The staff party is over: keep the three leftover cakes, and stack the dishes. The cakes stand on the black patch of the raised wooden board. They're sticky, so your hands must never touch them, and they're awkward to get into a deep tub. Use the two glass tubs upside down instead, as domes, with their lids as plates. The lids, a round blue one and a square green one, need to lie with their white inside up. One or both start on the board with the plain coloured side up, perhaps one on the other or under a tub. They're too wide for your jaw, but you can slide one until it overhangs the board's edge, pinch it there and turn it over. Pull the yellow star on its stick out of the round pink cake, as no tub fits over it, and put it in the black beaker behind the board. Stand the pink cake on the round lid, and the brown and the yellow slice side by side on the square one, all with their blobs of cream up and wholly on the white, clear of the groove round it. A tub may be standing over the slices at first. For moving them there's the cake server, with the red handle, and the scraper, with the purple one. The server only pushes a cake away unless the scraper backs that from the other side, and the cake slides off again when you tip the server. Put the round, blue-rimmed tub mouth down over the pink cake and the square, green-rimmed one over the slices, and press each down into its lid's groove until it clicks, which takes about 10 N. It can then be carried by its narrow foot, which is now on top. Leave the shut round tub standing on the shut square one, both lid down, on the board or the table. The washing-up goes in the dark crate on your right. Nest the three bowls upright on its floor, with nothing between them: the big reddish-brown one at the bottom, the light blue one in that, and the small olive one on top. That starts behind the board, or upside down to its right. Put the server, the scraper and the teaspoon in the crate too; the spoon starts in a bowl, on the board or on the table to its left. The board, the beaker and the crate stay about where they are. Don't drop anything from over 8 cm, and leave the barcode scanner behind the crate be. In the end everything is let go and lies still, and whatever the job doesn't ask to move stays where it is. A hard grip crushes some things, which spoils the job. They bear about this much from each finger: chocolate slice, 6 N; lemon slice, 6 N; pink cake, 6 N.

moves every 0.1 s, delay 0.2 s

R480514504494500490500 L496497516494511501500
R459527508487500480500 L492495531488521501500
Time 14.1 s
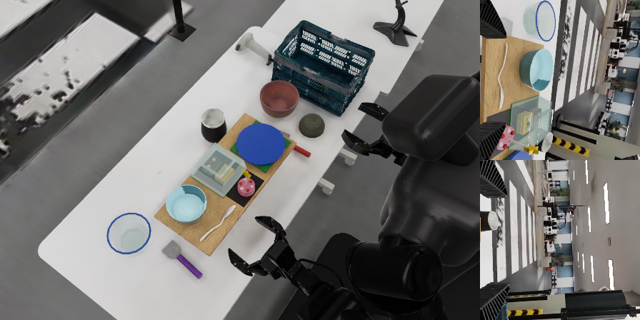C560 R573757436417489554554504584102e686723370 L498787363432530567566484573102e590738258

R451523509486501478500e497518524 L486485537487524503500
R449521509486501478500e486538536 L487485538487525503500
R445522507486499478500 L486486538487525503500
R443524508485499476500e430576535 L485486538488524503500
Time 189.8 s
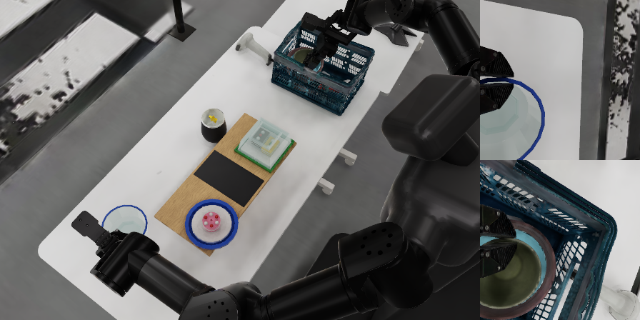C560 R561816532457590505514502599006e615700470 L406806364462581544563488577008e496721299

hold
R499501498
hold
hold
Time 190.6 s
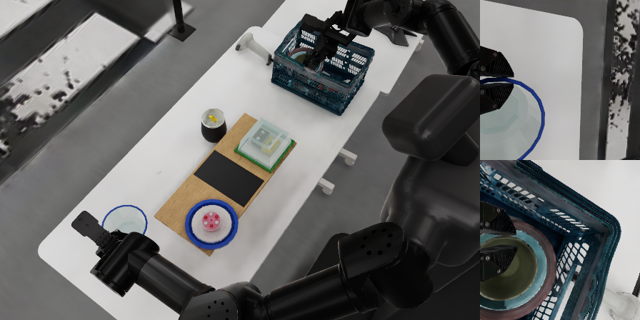C560 R561812531457590504513502599012e616698471 L406806364462581544563488577008e496721299

R499480501
R499493501
R502501500
R502500501
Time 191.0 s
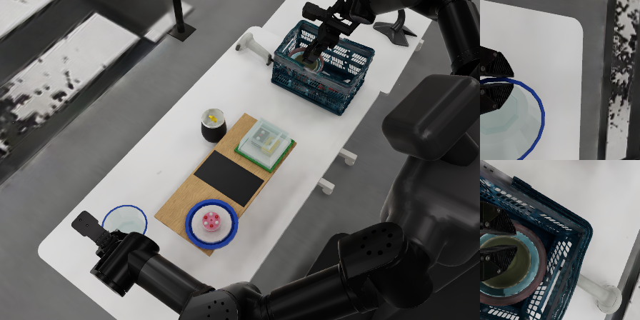C560 R560804531457590504513502599012e620690472 L406806364462581544563488577008e496721299

R502500502
R502500502
hold
hold
hold
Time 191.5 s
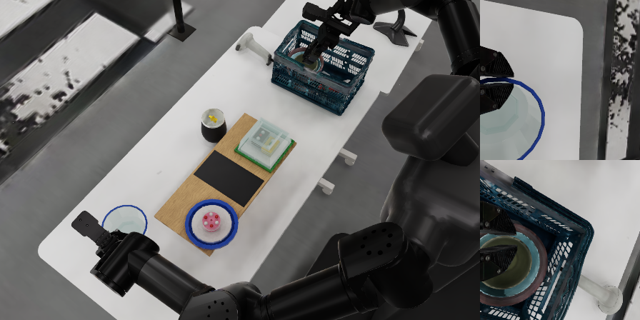C560 R560804531457590504513502599012e620690472 L406806364462581544563488577008e496721299

R500473500492503503512 L503477502508500493493
R499446499484506506512 L506454503517500487493
R490441492484507509519 L512453506520498487493
R484453478484506509514 L526470511518498487493
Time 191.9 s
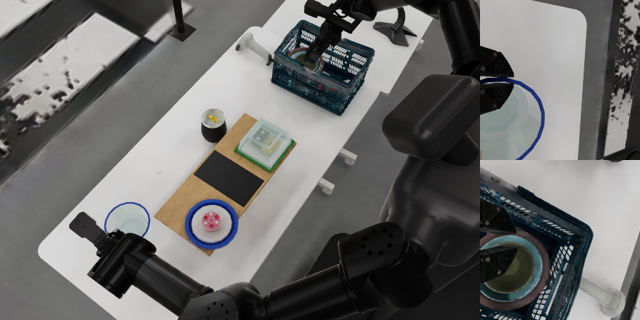C560 R561795530454589495517515597021e622687473 L408797365471579554561472574008e496720296

R479470458482505509516 L545488519518500485493
R473480450483505509511 L550492520518499486493
R472488442482505508514 L553497519518499486493
R470488439482505508510 L555497520518500486493
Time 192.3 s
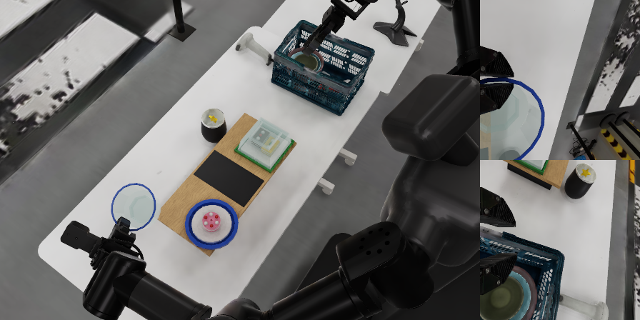C560 R554781516442579480523540589039e628681473 L423788371484566573550442564008e498721287

R470489438482505508514 L555497521518500486493
R471490437481505508510 L555496521519500486493
R472491437482505508514 L556497520519499485493e531530489
R473492438482505508510 L557497521519499485493e533530493
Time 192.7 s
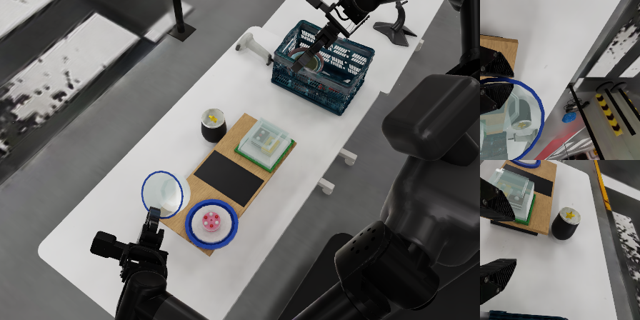C560 R541777492431564466524564573054e633681472 L445786380495546589535418545008e508730278

R473491437482504508514 L557495521519500485493
R473491437482504508510 L555494521519500485493
R473491437481505508514 L555494522519499485493
R474493437482505507510 L556496521519499485493
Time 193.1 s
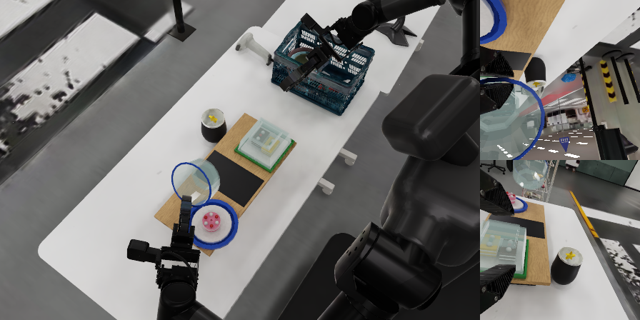C560 R529773467421545458520583552069e635685472 L468783389502521598514403520008e521741275

R474493436482505507515 L551496518517500486493
R474492436482505507511 L544496516515500488493
R475492435481504507514 L530496511510500492493
R475491435481504508510 L521499508506500494493
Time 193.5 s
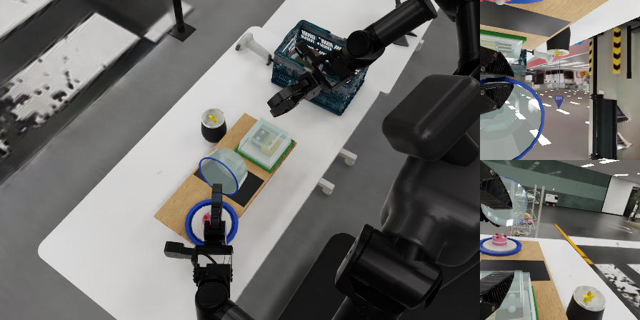C560 R518770443413525457514595528084e630691472 L488781396502496600495400496008e532749276

R478493442484504507512 L509498503503500497493
R481494449486503506508 L506499502
R486495466490502504507 L502498500
R492497478493502502500e493517495 L502498500
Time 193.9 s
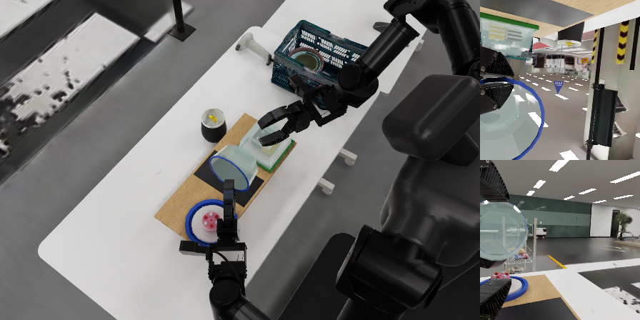C560 R508767421409506459504600504098e621699471 L493781398502491600490401492008e536751278

R496497491497502502500e500510497 L502499500
R499499495 L502499500
R498498499 L502499500
R498498499
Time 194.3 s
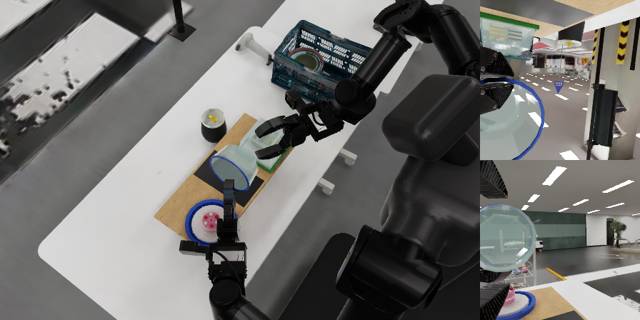C560 R506767416408502460503600499101e618704470 L493781398502491600490401492008e536751278

R499498500
R499498500
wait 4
R493500492496500500500
R486501485493500500500
R486501482494499500500
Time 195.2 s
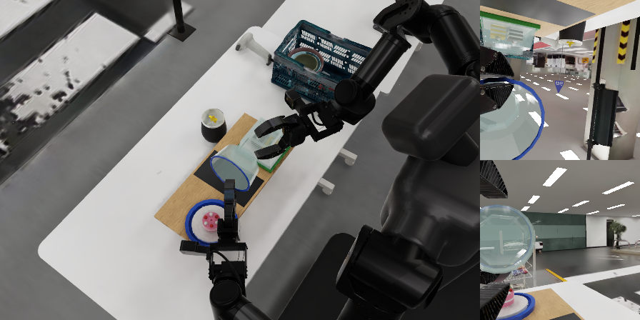C560 R504766415408500461502600496101e616705469 L493781398502491600490401491008e536751277

R489501487497500500500
R491500489
R492499489e500510496
R495500493500499499460e503508498
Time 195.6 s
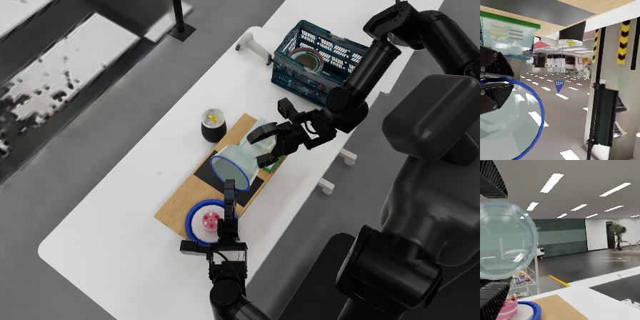C560 R499766409408497460501600491101e612708467 L493781398502491600490401491008e536751277

R499500499499500499460
R500500502500500500460
R500501500500500500460
R500501499500500500460 L502500501
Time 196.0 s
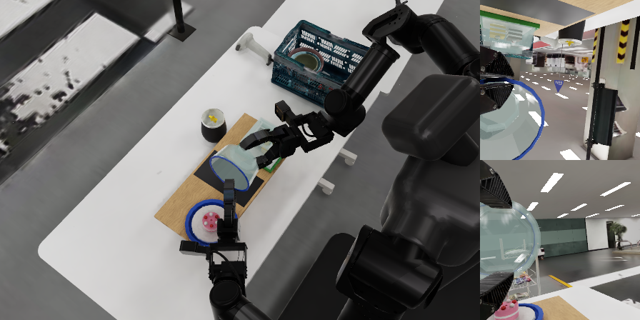C560 R498766407408498460502600490076e611710467 L493781398501491600490401491008e536751277

R500501499500500500460 L502500501
R500501499500500500460
hold
hold
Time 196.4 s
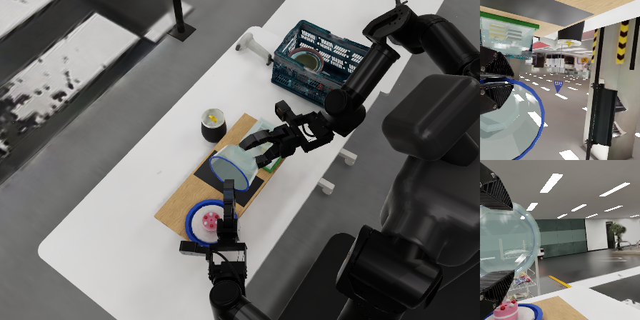C560 R498766407408498460502600490076e612711467 L493781398502491600490401491008e536751278

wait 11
L501500501501500500523
L501500501501500500523
L499501500500500500519
L495502497499499501508
L496502498
L497502499
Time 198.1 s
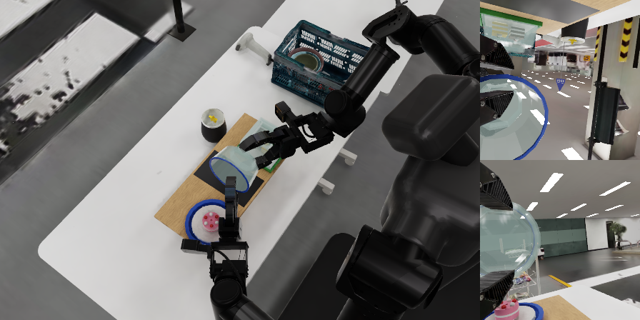C560 R498767407408498460502600490076e611711467 L494780398503490599490401490029e536751278

L499502499
L499502499
R503499504 L491500487
R505500507501500500490 L483499475499500501500
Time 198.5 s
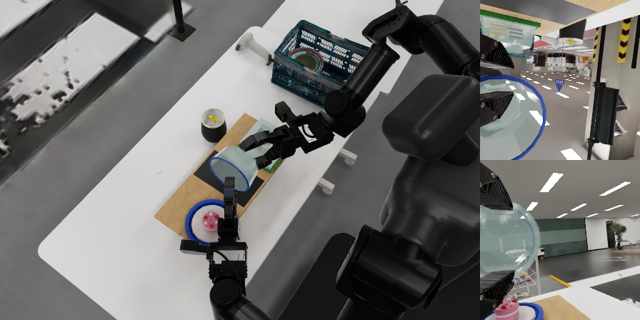C560 R498767407408498460502600490076e612710467 L493780398502490599490401491030e535750277

R501502501508497497490 L480501471497504510500
R495503491514495495490 L483502474496508518500
R490501487518495495490 L484502475494510522500
R490503483520494493490 L487503476493511525500
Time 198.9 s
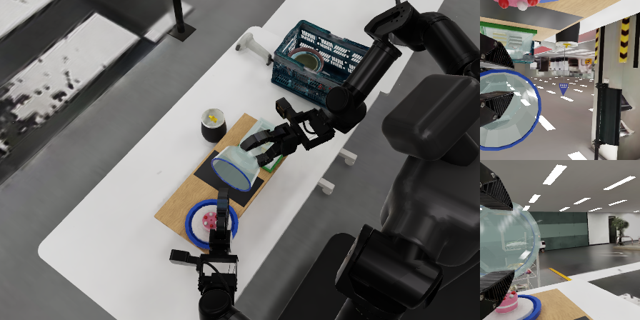C560 R498768408410506458506600502076e611707468 L487781387509494599504400494030e529746273

R489502482520493493490 L487503476494512526500
R488501482520493494490e481484498 L489502477494512526500
R488502483520493494490e479484496 L489504477493512526500
R488501483520493494490 L490505476493513526500
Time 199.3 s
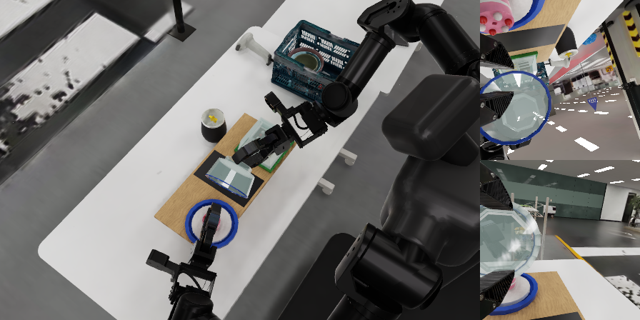C560 R494771401416530455516593532076e604700468 L481784376525511596540408500030e520737269

R487500483521493494490 L489506477494512526500
R488502483521494494490 L489507478494512525500
R488502484520494494490 L491509478494512525500
R489503484520493494490 L490509478494512525500
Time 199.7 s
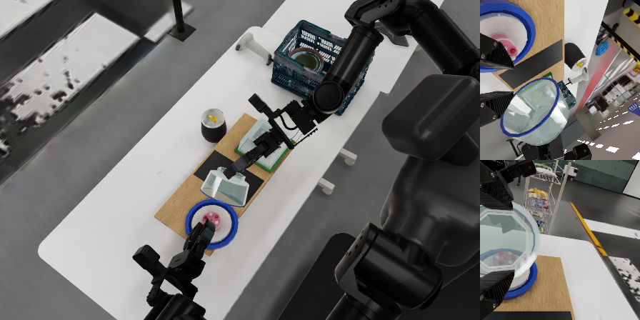C560 R489773395424552460521577560076e593692464 L476787366533531589572431498030e515729264

R487503486521493494490 L491510477493512525500
R487503486521494494490 L491512477493512525500
R487503486521494494490 L491513477493512525500
R487502486521494493490 L492514477493512524500
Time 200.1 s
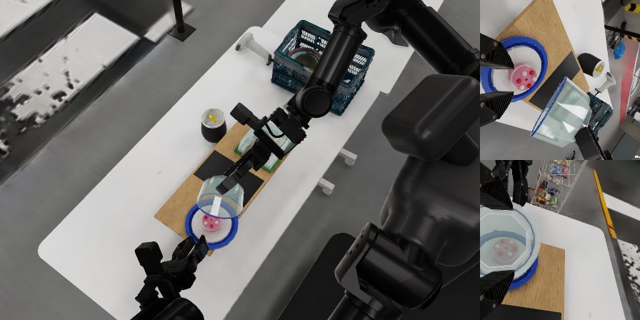C560 R484775389434569472521553582076e579683455 L470791356531552579592463488030e514723260

R485501486521494494490e472492468 L493511479494511522500
R484500486521494494490e475500467 L494510482495510520500
R486502485520494494490 L497508488496507513500
R486502484519494494490 L500505493498504507500
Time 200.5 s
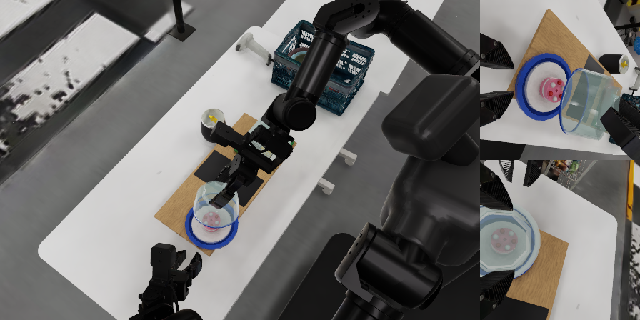C560 R480777383444583490517523596076e567680442 L465796347522568570597495475030e514718256

R488507490514496496490e491546487 L501503497499502503500
R492514492507499497490 L502502498
R499516494502500498490
R500512495
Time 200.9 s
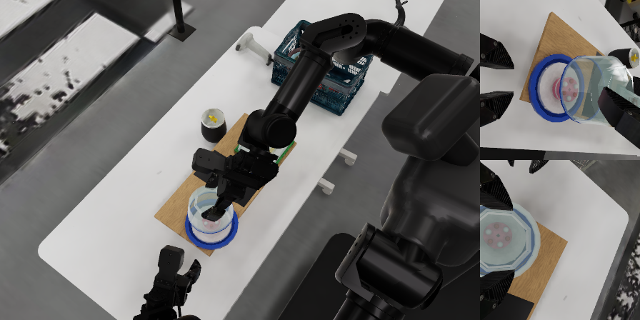C560 R476780380450586506510499599076e561688434 L465797345520571568596500472030e515716254

R500506499
hold
hold
hold
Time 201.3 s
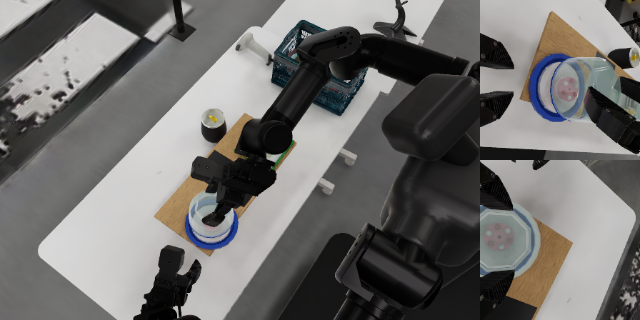C560 R476784378451587505510500599076e561697433 L465797345520571568596500472030e515716254

hold
R500510499500501502490
R501521498500501505490
R505527497
R506525498e505524497
R501516501e505520498
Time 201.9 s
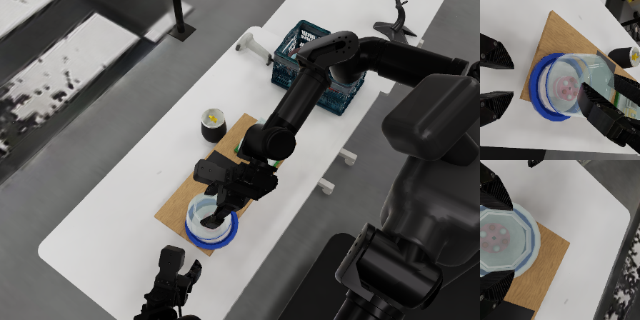C560 R476790378447584505511501599076e562701433 L465798345520571568596500472030e515716254

R502512500
R500507501
R500507500
R501507500
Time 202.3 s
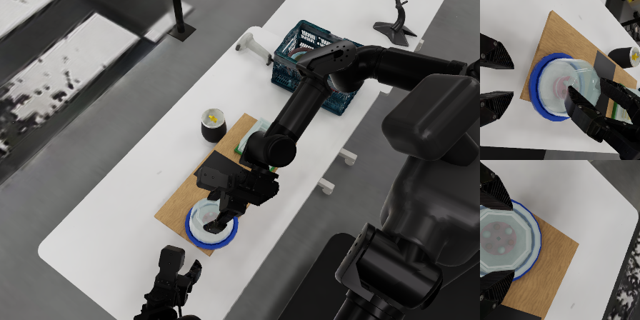C560 R476794378447584506512501599076e563707432 L465798345520571568596500472030e515716254

R503509500e505513499
R503507500e504512499
R504506500
R503503500
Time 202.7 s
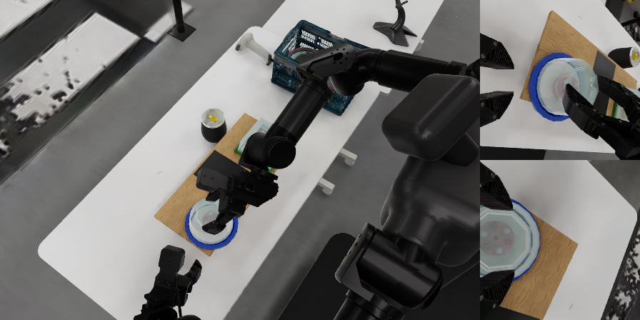C560 R475796378446584506512501599076e564709431 L465798345520571568596500472030e515716254

R502502500
R502502500
R502502500
R502502500
R502502500
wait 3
R500497500
R499492500
R499488500
R496484500
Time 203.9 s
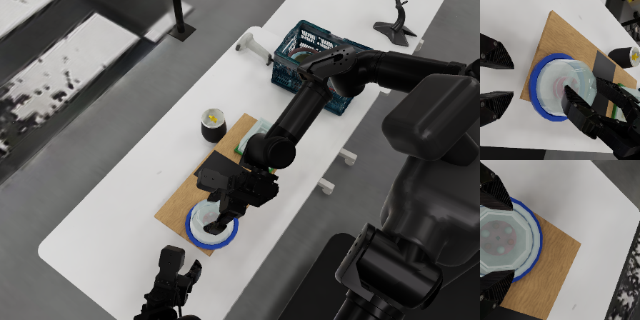C560 R476796378448585505512501599076e564710432 L465798345520571568596500472030e515716254

R493485500
R493489500e501502500
R494492500e501503500
R494493500
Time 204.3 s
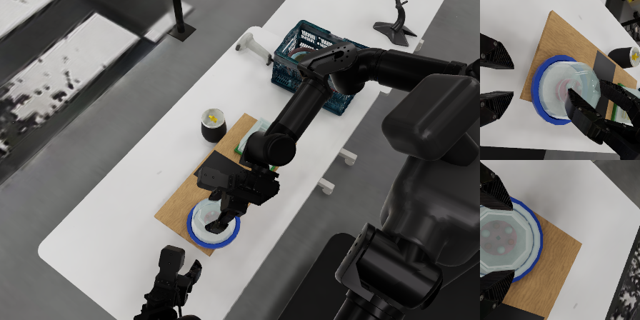C560 R477794378448585506511500599076e564709432 L465798345520571568596500472030e515716254

R494493500
R494493500
R495494500
R496496500
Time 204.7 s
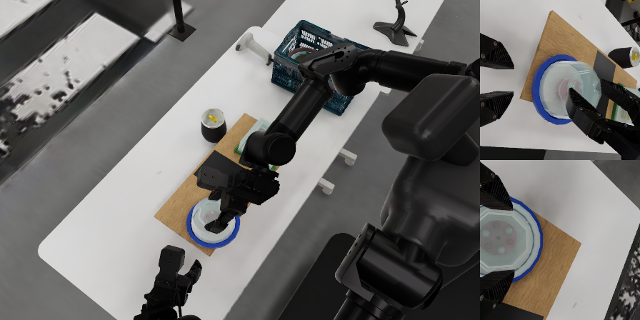C560 R476794378448585505511501599076e565710432 L465798345520571568596500472030e515716254

R498498500
hold
hold
hold
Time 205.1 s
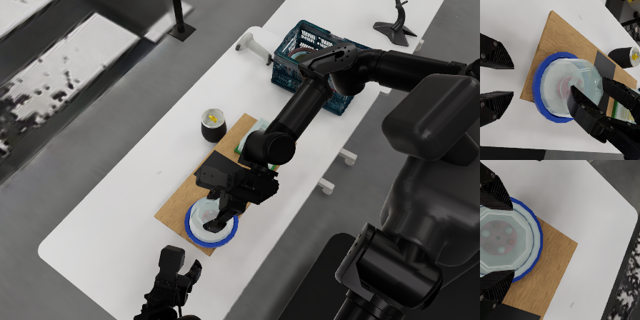C560 R476793378447585506511501599076e566709434 L465798345520571568596500472030e515716254

hold
R505490508500501500490
R510481516500502500490
R515478527500504500490
R520480532500505500490
R522482534500505500490
R522481533499505500490
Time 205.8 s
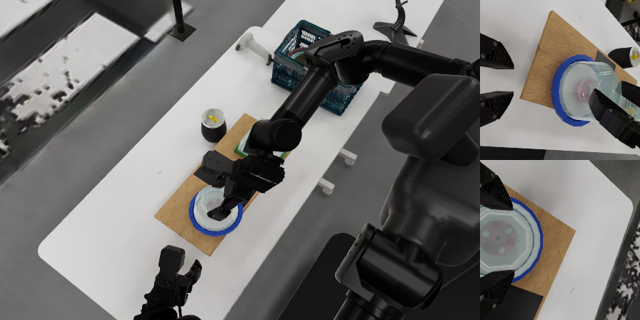C560 R482785388448585509517500599076e571707442 L465798345520571568596500472030e515716254

R522481533499505500490
R522481534500505500490
R522483534500505500490
R522485534500505500490
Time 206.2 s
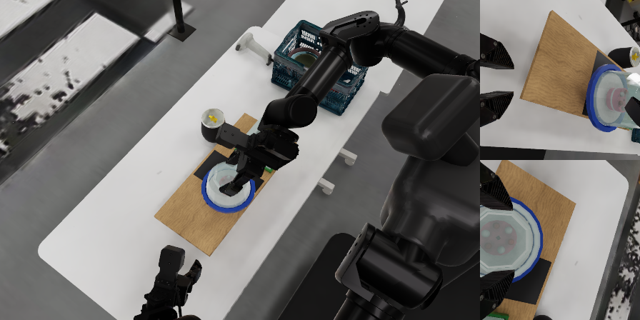C560 R491777403449585513525500597076e581703454 L465798345520571568596500472030e515716254

R523489536500505500490
R523492536500505500490
R524495537500505500490
R524497537500505500490
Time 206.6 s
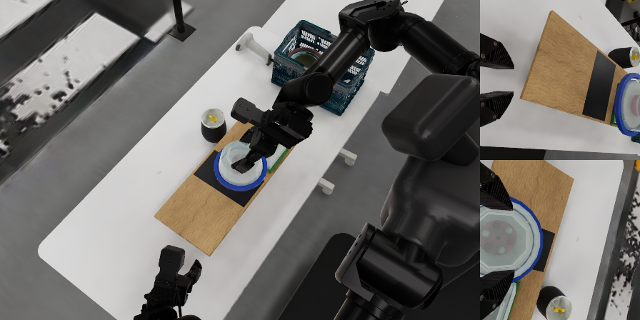C560 R500773417449585517532500595076e593700463 L465798345520571568596500472030e515716254

R524499537500505500490e533488515
R524500537499505500490e534487513
R526501538500505499490
R526502538500505499490
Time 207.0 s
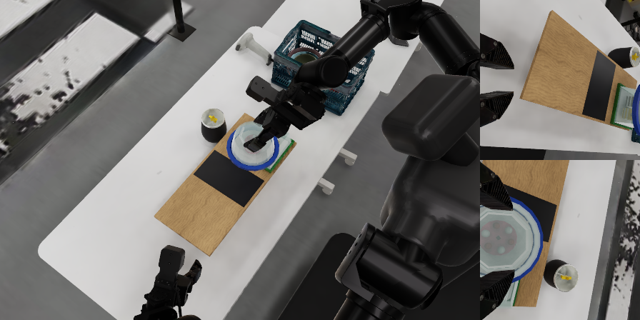C560 R509771433450584520539501592076e607697469 L465798345520571568596500472030e515716254

R519507527500503500490
R513513518500502500490
R508516505
R505515501
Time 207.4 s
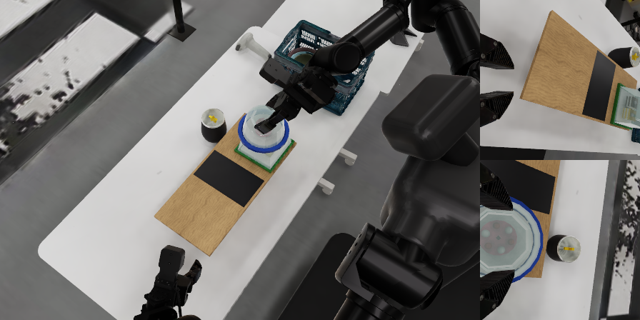C560 R517773445451584523544501590076e618695472 L465798345520571568596500472030e515716254

R502509499500500499526
R502505499500500499526
R502503499499500499524
R504504500499500499512
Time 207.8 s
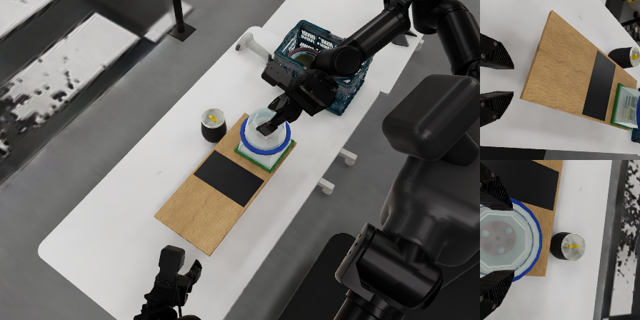C560 R517776445451584524544501590089e619696472 L465798345520571568596500472030e515716254

R504504500
R504504499
R504504498
R503504499
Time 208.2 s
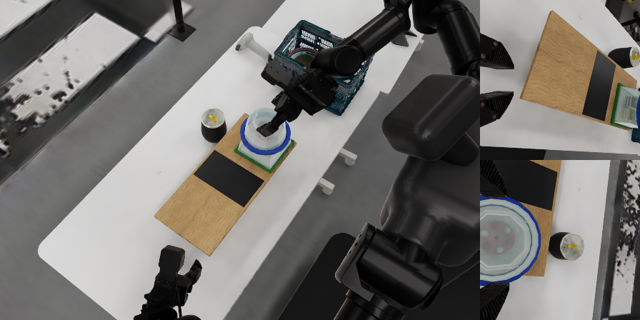C560 R517776446451584523545501589102e619696472 L465798345520571568596500472030e515716254

R502502499
hold
hold
hold
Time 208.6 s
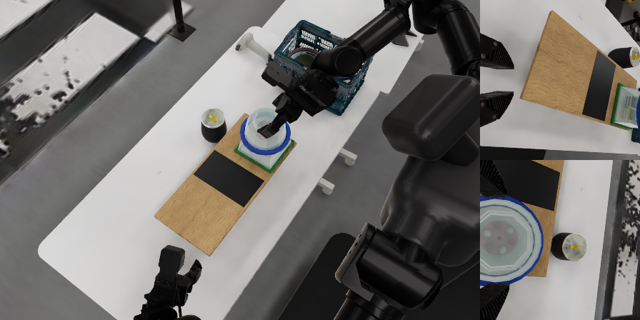C560 R518776445452585523544501590102e620695472 L465798345520571568596500472030e515716254

R504486501
R508472502
R518467505
R530473506
R533481506
R527483505
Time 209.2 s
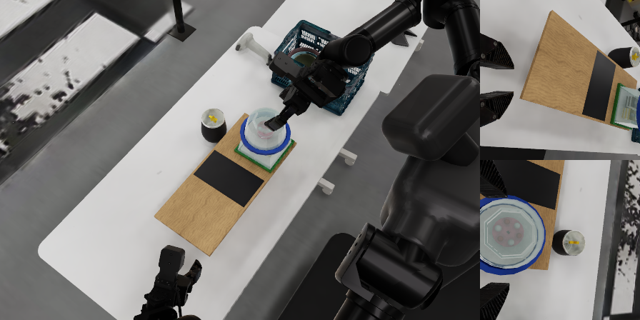C560 R527767447452585523545501589102e628692472 L465798345520571568596500472030e515716254

R517487503
R510491501
R503495500
R500497501
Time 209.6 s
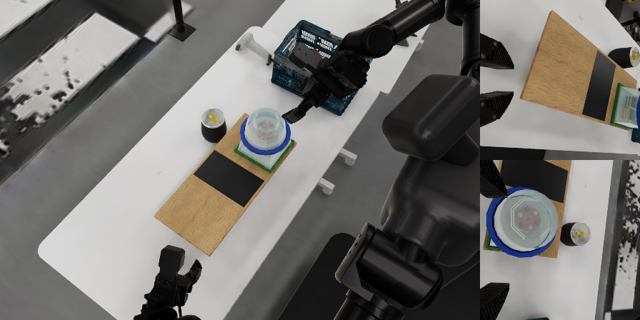C560 R535762448452585523545501590102e638689472 L465798345520571568596500472030e515716254

R499498500
R498498500
R498498500
R498498501
R499498501
hold
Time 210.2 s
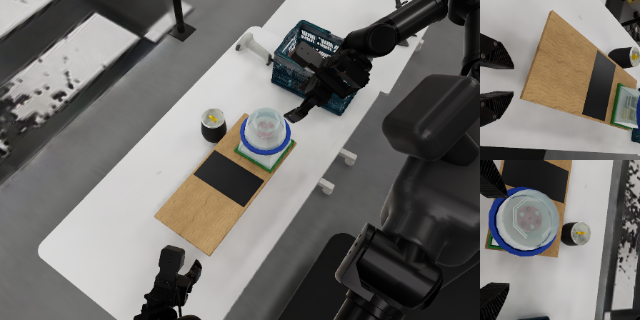C560 R536762448452585523544501590102e639689472 L465798345520571568596500472030e515716254

hold
hold
hold
hold
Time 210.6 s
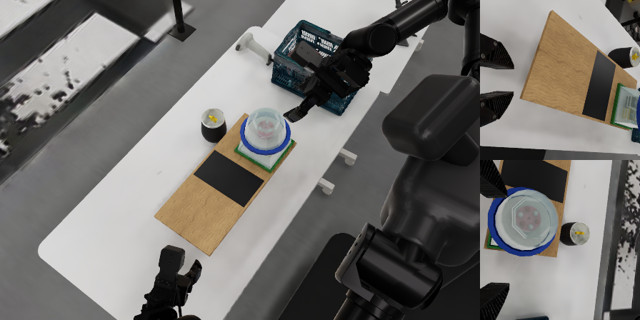C560 R536762448452585523544501590102e639689472 L465798345520571568596500472030e515716254

hold
hold
hold
hold
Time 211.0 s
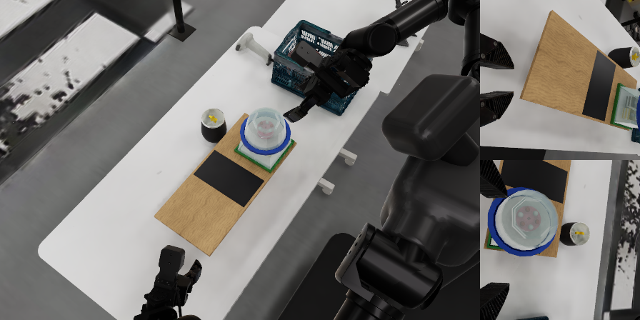C560 R536762448452585523544501590102e639689472 L465798345520571568596500472030e515716254

hold
hold
hold
hold
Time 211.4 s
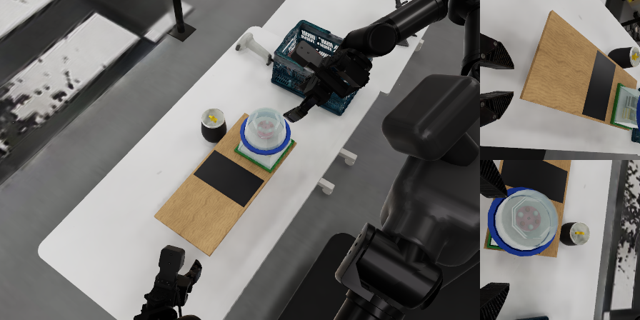C560 R536762448452585523544501590102e639689472 L465798345520571568596500472030e515716254

done
